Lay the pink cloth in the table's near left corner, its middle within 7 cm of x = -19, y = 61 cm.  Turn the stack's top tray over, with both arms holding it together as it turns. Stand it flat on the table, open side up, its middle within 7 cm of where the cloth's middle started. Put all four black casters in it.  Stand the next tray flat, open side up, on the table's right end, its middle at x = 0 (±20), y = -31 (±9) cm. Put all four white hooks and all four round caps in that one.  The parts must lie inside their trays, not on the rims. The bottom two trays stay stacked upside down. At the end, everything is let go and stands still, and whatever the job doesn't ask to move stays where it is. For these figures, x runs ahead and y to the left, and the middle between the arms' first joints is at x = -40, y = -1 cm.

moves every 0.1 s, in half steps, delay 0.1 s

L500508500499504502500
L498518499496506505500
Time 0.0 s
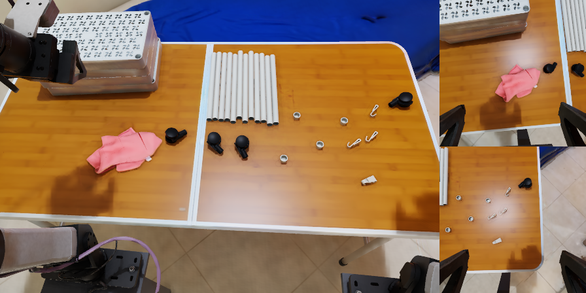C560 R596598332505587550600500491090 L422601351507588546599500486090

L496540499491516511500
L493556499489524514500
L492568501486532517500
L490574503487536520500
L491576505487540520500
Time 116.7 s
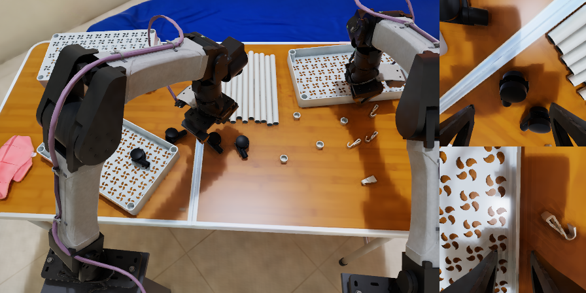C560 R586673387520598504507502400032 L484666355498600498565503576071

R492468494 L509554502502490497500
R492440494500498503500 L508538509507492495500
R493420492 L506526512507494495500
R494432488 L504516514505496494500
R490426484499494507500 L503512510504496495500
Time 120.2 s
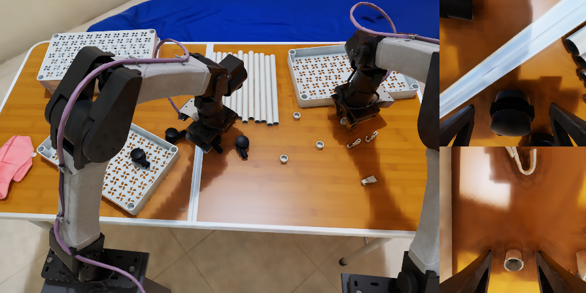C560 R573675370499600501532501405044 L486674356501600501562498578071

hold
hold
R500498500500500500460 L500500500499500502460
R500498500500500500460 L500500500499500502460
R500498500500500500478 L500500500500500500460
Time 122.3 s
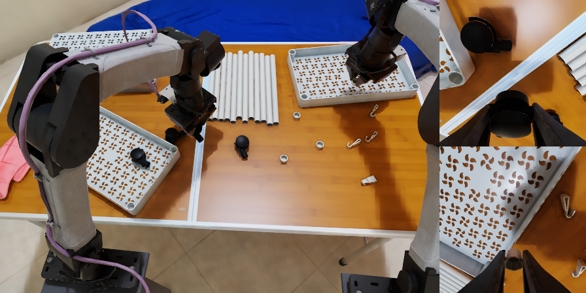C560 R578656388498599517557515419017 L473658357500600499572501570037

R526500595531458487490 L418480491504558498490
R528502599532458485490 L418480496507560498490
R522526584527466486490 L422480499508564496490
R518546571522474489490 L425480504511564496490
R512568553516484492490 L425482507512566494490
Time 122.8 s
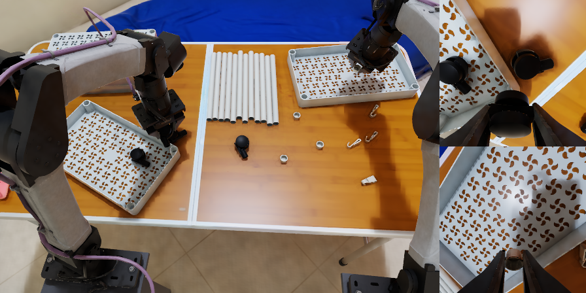C560 R582658401499595531575521437017 L454658353499600495589504546037

R509584540511490496490 L426484510512566494490
R508580529507496498490 L426484510514566496490
R507568526507498498490 L426484510514568496490
R507540523508500499518 L430488511514566496490
R507518521508500499518 L432494512512562497490
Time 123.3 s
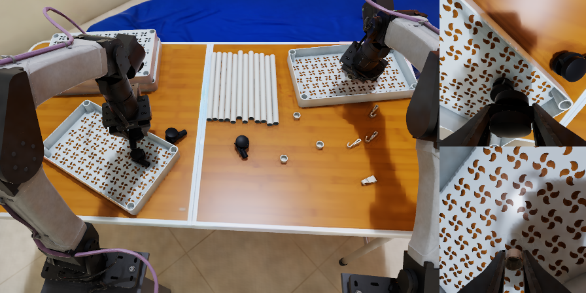C560 R582670404499595532578521441018 L439658352499600494598502518037

R506490518507500501515 L453516514514552498490
R506472512 L472534516514540498490
R507444503503500500500 L491546518514528498490
R510416500 L497552526517518498490
R509410502504500498500 L502548527516512500490
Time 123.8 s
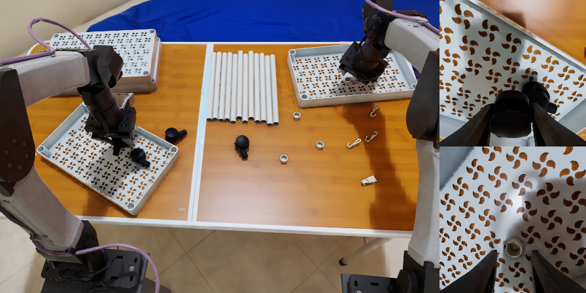C560 R582669404499595531578520441033 L431664351500600494600500496037

R518420481498498499500 L502542527514508498490
R524428460491496498500 L503532528514506498490
R533446439484494498500 L503518525513504500523
R538460430480492497500 L503508522511504499523
R538472423476492498500 L502500520511504499521
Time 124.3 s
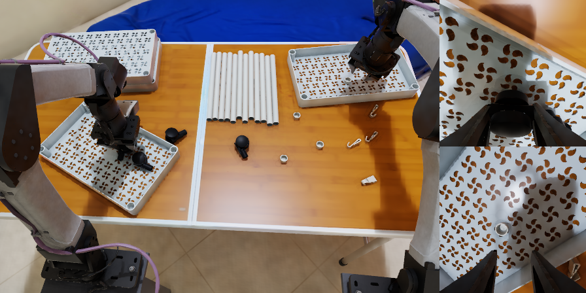C560 R586662397500597524579514441033 L431672352500600496600500493048

R536484416473490499500 L502500517510504500500
R533490414472490500500 L502480514508504499500
R532490415472488500500 L501462511507504501500
R524482435479490501500 L505432509507502501500
R517478453486492502500 L510404513508500499500
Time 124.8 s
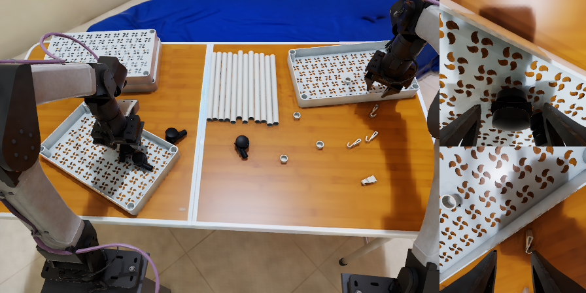C560 R593663381499600503582503443033 L431670352500600496600500492059

R511476468494494501500 L512402514511500499500
R505476481 L533422506508494499500
R505474491 L555448495503488500500
R504474498 L577466493500482500500
R504474501 L584474501503474500500
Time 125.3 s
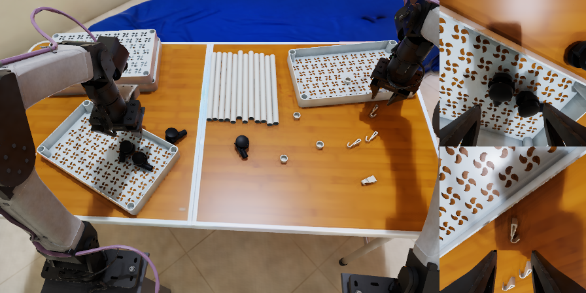C560 R594663377498600498584501446033 L436659354500600498600500493059

R503474500 L586480505504470498500
R504474501 L586488507504466498500
R504476501 L587492506503466500500
R503484500 L589492507504466498500
R501494498 L589490507504466498505
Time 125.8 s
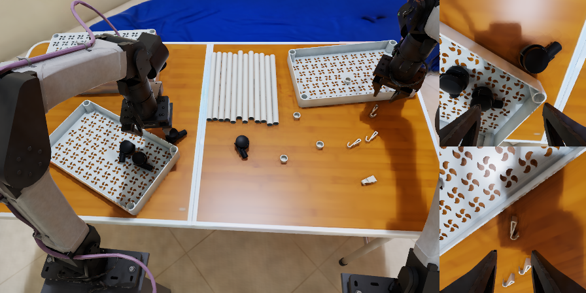C560 R595660377499600500584501446033 L453657353500600499600500506059

L587490506504464498505
L589490507501464498500
L589492504501466498500
L589492504501466498500
L587492500501466498500
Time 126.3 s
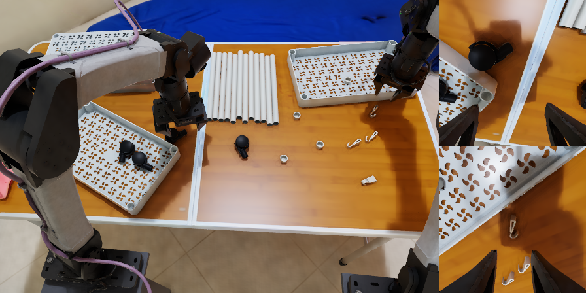C560 R595660377499600501584502446033 L471657354500600499598500522063

L588490499501466498500
L588490499501466498500
L588492499501466498500
L587492497500468500500
L582496496500468500500
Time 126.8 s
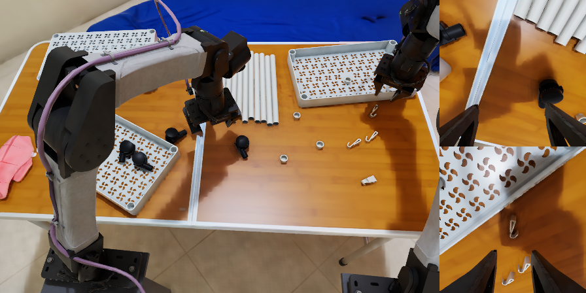C560 R595660377499600501584501446033 L489657355501600500593499538063

L581498495499470502500
L561518495499474502505
L543536494499478502505
L519552489498486503500
L513556493499490502500
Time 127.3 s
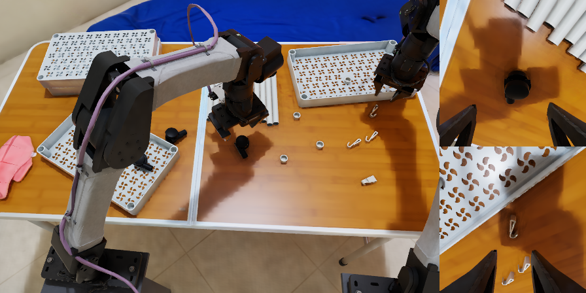C560 R595660377499600501584501446033 L502662354500600499586500550068

L511554493
L513550493
L515540494
L515526497
L513522500
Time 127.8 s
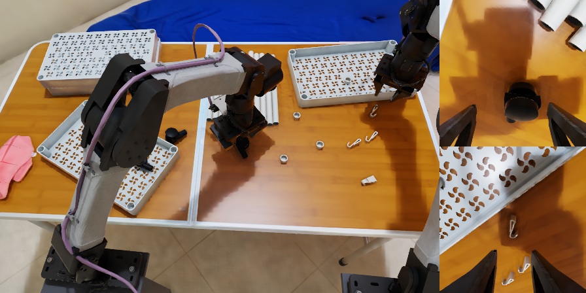C560 R595660377499600501584501446033 L502670353499600498585502552068

L511520499
L508524496
L507524495
L506518502
L507512511502500497500
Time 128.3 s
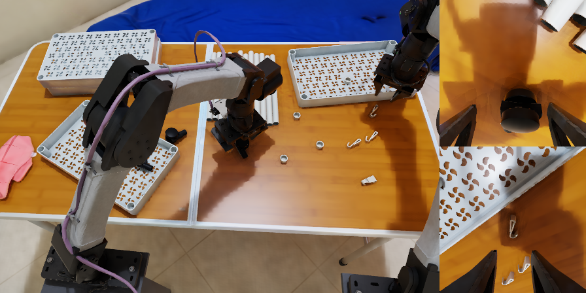C560 R595660377499600501584501446033 L502673353500600499585501552068

L507506511
L509502507
L507502503
L507502503
L506502502
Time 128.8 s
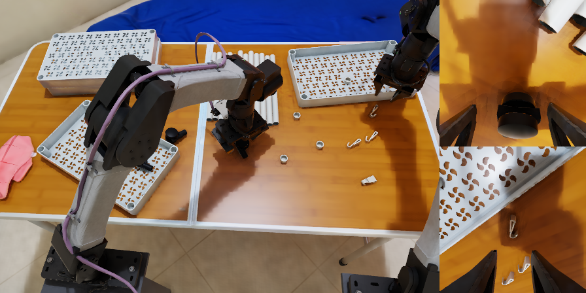C560 R595660377499600501584501446033 L503674353500600500585500552068

L506502502
hold
hold
hold
hold
